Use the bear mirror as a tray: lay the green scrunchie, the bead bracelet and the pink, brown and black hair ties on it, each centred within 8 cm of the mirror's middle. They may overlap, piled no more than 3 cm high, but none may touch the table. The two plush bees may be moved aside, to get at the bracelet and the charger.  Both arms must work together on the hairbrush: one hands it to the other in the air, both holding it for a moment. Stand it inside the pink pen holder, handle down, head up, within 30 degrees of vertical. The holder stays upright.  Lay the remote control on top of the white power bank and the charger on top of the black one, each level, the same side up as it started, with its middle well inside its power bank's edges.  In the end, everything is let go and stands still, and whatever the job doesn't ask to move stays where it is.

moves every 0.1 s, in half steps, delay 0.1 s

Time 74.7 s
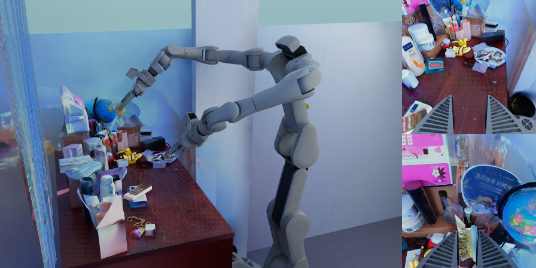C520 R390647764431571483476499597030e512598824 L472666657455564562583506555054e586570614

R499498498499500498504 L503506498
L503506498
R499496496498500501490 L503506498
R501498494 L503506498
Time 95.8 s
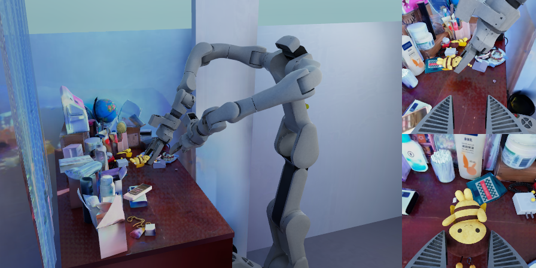C520 R434693692448582477460501592069e501589788 L473666657455565562584506554054e586570614

R504550492
R499536498
R497530500
R497516500
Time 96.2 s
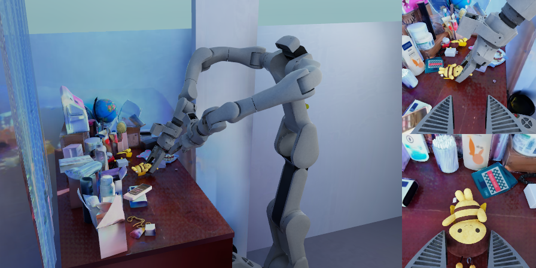C520 R436701690448582476459501591069e501594785 L473666657455565562584506554054e586570614

R497506500
hold
hold
hold
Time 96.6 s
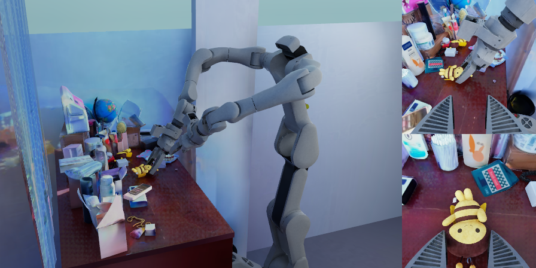C520 R435703691448582476459501591069e501595784 L473666657455565562584506554054e586570614

hold
hold
hold
R500498500500500500514
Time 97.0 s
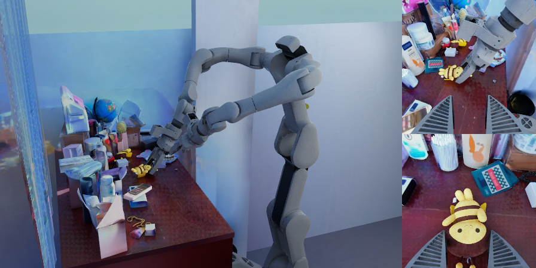C520 R435703691448582476459500591069e501595784 L473666657455565562584506554054e586570614

R500498500500500500514
R500478500500500500510
R500458500
R486438511
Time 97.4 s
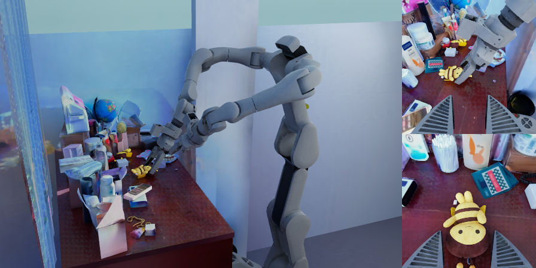C520 R435701690447581476459500591080e501594785 L473666657455565562584506554054e586570614

R473434524
R449448558497506505500
R435466585494510512500
R428482603494512515500
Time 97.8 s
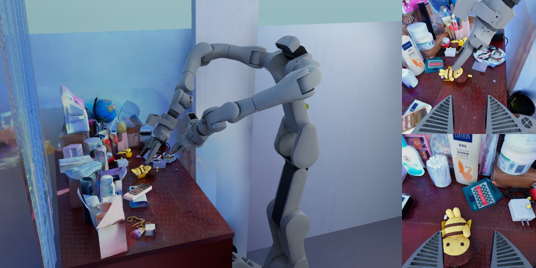C520 R428691698445580476461500592080e501589792 L473666657455565562584506554054e586570614

R432486595492510516500
R445490582494510515500e516524569
R457492568494508512500e516526556
R474504554495508507500
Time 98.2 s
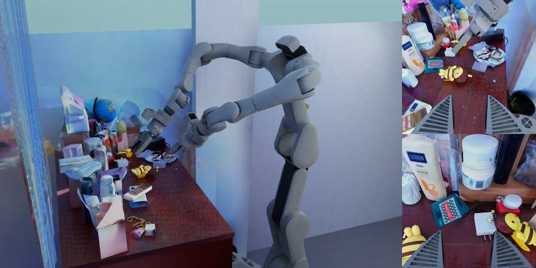C520 R415688715434572477466500594080e503590805 L473666657455565562584506554054e586570614

R483504536498506504500
R494500515
R499502506
hold
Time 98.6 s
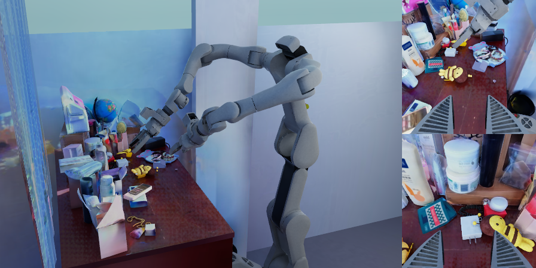C520 R411688721432569478469500595080e505592809 L473666657455565562584506554054e586570614

hold
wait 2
R488508497500500500460
R470516491500500500460
R460522485500500500460
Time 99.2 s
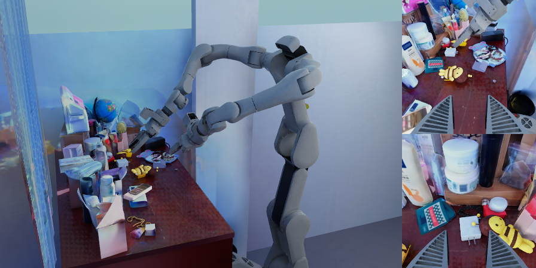C520 R409689721431569478469500595050e504593808 L473666657455565562584506554054e586570614

R462526481500498497471
R465530482500498497479
R464530483
R473536485
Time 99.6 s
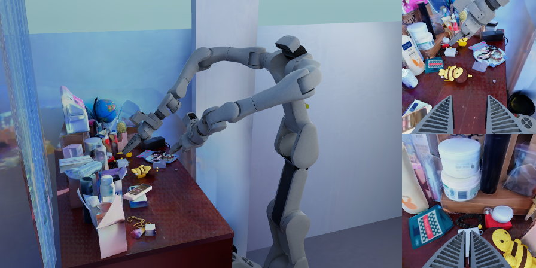C520 R400693718431569477469500595006e503597801 L473666657455565562584506554054e586570614

R480538488e502540470
R493534491e502534480
R500530500
R502520499
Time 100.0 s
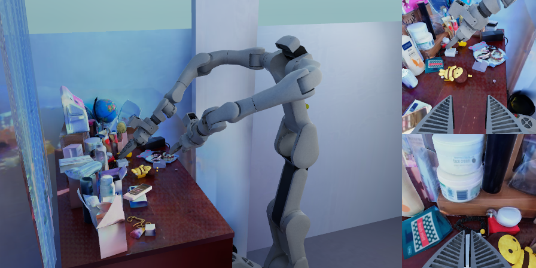C520 R396698716431569477469500595006e503603796 L473666657455565562584506554054e586570614

R500512497
R503512498
R503510498
R503508498
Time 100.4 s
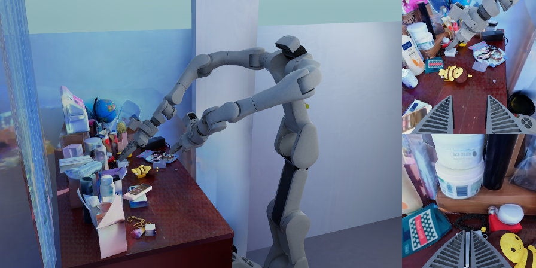C520 R395700716431569477469500595006e503604795 L473666657455565562584506554054e586570614

R504508499
R504506499
R504506499
R504508499
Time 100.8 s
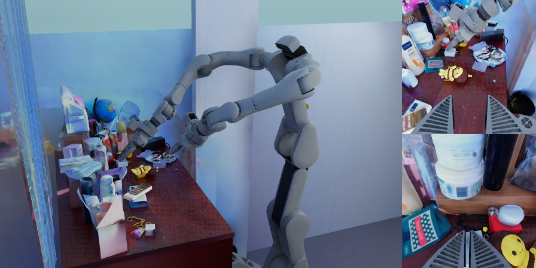C520 R395700716431569477469500595006e503605795 L473666657455565562584506554054e586570614

R507508499
R507508499
R507506499
R507506499
R507508499
R507508499
R507506499
R507506499
R516508498500502497500
R525508496
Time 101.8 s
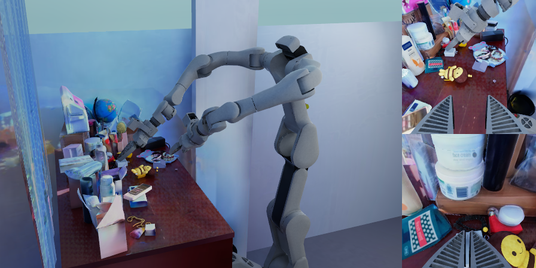C520 R395700716431569477469500595006e503605795 L473666657455565562584506554054e586570614

R529508492499502496500
R529508492501502494500
R532508492501502494500
R532508492501502494500
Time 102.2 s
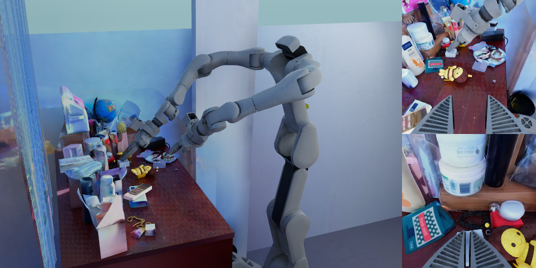C520 R398700715431569479471500596006e503604795 L473666657455565562584506554054e586570614

R532508492501502494500
R532508492501504494500
R532508492499504496500
R532508492499502496500
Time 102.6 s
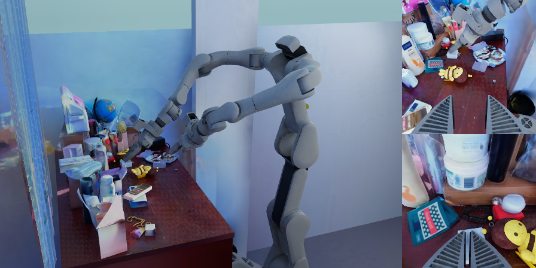C520 R403701714431570480472500596006e503604796 L473666657455565562584506554054e586570614

R531508494501502494500
R531508494501502494500
R523490497
R517474499
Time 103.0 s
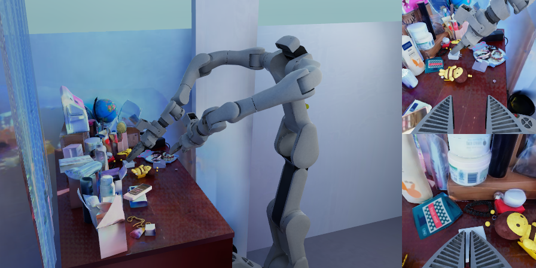C520 R407700713432571481474500596006e503603797 L473666657455565562584506554054e586570614

R522456515501492494500
R532450528501484494500
R533456535502482496500e514470573
R532464534500484497500e518480568
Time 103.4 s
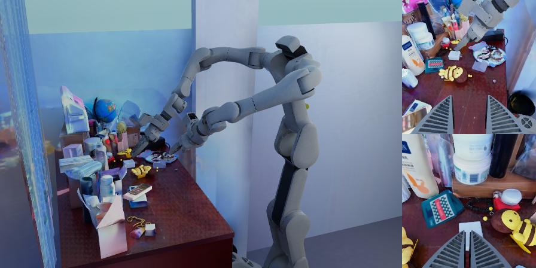C520 R413694716436573477467500594006e504597804 L473666657455565562584506554054e586570614

R527480527500488497500
R518484519500492497500
R509488508
R502494503
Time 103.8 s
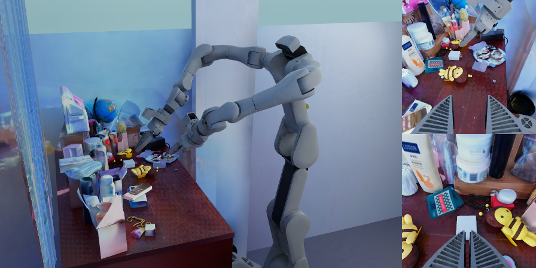C520 R417690720439574473460501592006e506594813 L473666657455565562584506554054e586570614

hold
hold
hold
R487506490500500500540
R469512484500502500540
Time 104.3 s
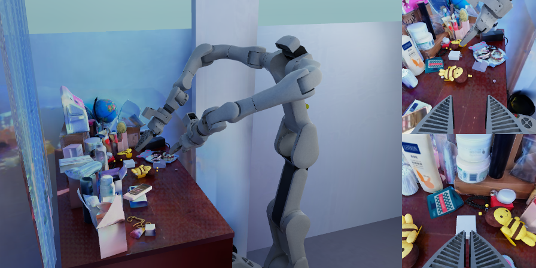C520 R416690720439574472460501592014e506594813 L473666657455565562584506554054e586570614

R457518475502502499534
R456524471500504497516
R463532473500504497508
R475540479
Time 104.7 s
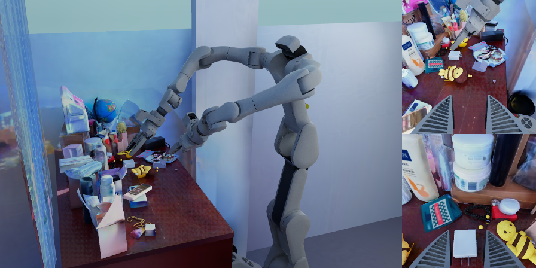C520 R407692716438574474462500592055e504596805 L473666657455565562584506554054e586570614

R490544487e500538474
R499546493e503540485
R506546501
R506534501
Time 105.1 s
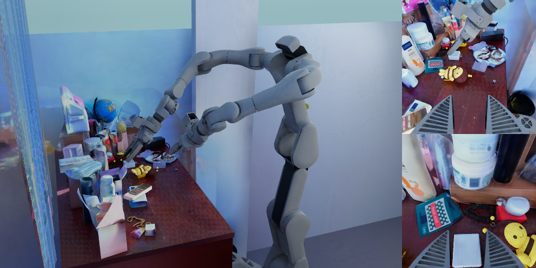C520 R404698714438574474462500593055e503602799 L473666657455565562584506554054e586570614

R502520496
R498514497
R498508497
hold
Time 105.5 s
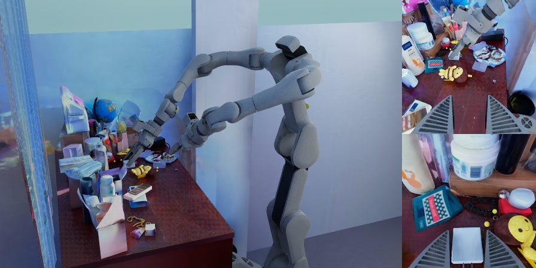C520 R405704714439575475462500592055e504605798 L473666657455565562584506554054e586570614

hold
hold
R499500498498502501480
R499500498498500501480
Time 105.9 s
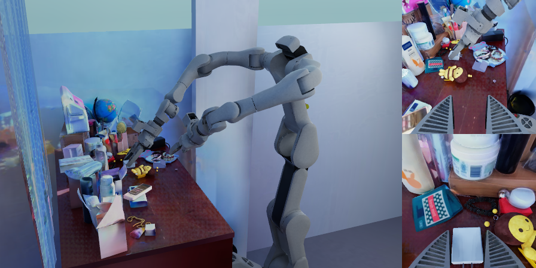C520 R405704714439575475462500593055e504605798 L473666657455565562584506554054e586570614

R502500499500500500489
R503500500500500500490
R503502500500500500490
R501484502
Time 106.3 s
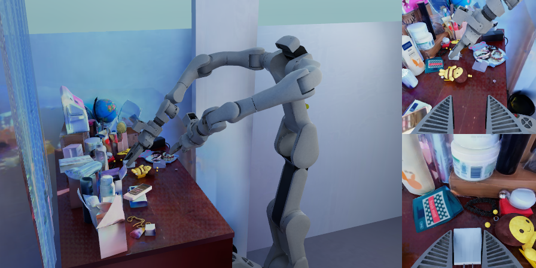C520 R404704714438574474462501593046e504605798 L473666657455565562584506554054e586570614

R500464500
R502440506
R504426512
R506430521
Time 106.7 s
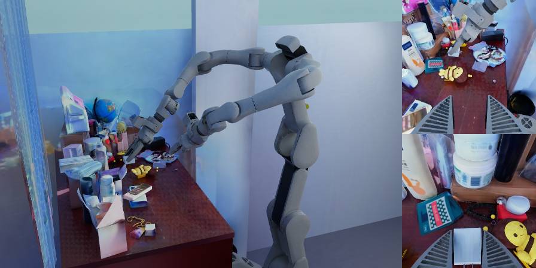C520 R405697714438574474462500592046e504601801 L473666657455565562584506554054e586570614

R507440525
R509458521e506490531
R508472517e506498523
R507494515
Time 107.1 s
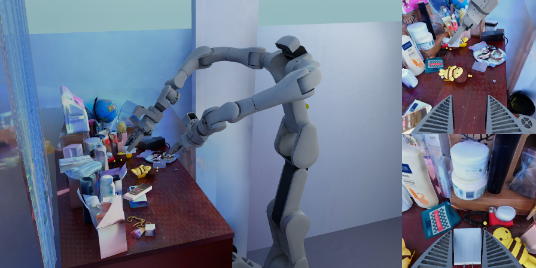C520 R406685718438574474462501592046e504596806 L473666657455565562584506554054e586570614

R505502509
hold
hold
hold
hold
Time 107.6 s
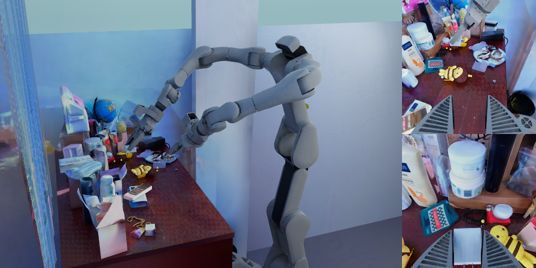C520 R406686719438574474462501593046e505596808 L473666657455565562584506554054e586570614

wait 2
R508500519500502500490
R515498539500504500490
R523496574500508500490
R530492596498512501490
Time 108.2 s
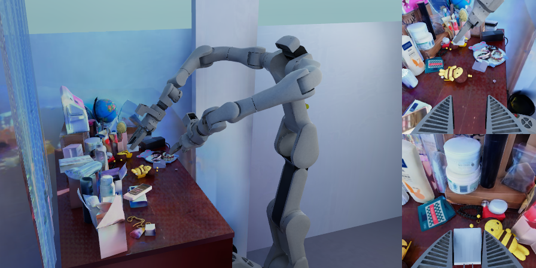C520 R409686724438575476463500593046e507596813 L473666657455565562584506554054e586570614

R535492612498514501490
R536492617498514501490
R536490620498514501490e571516589
R539490620498514501490e577518584
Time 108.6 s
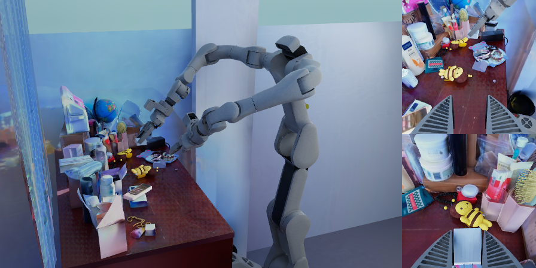C520 R416685743437575480470500595046e514595828 L473666657455565562584506554054e586570614

R547504624500514497490
R547504621500512497490
R533500604498512501490
R532512592499510498490
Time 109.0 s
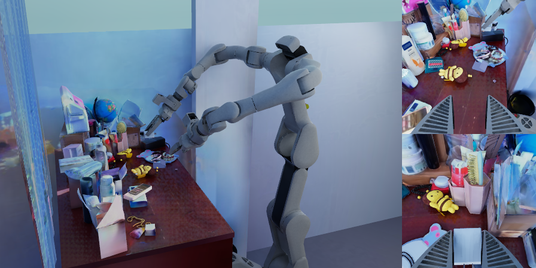C520 R425683768434574486479500598046e531598844 L473666657455565562584506554054e586570614

R521528552
R484502512495502507490
R488518501497502505490
R500532503
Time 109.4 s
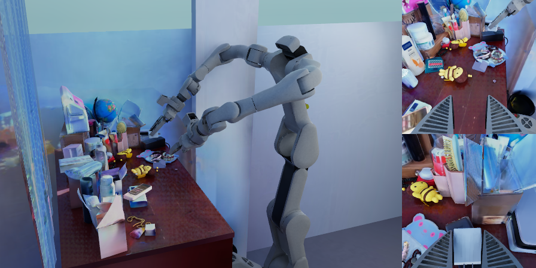C520 R428688778434574488482500598046e538598848 L473666657455565562584506554054e586570614

R500518500
R500510500e495490497
R500504500e496490498
R500500500
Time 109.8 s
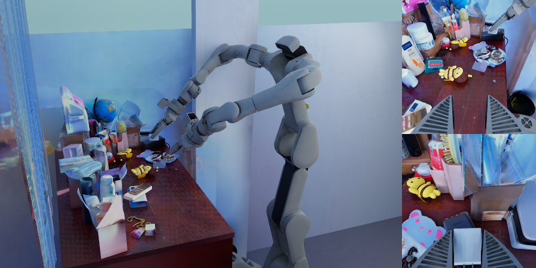C520 R429692778434574488482500598046e538598848 L473666657455565562584506554054e586570614

R500500500500500500490
R512510506
R504498502
hold
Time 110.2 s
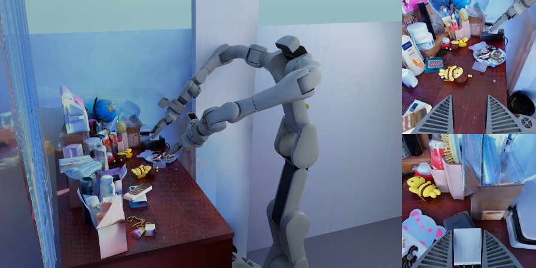C520 R429691778434575488482500598046e538599848 L473666657455565562584506554054e586570614

hold
hold
hold
R502500499500500500514
R502498499500500500512
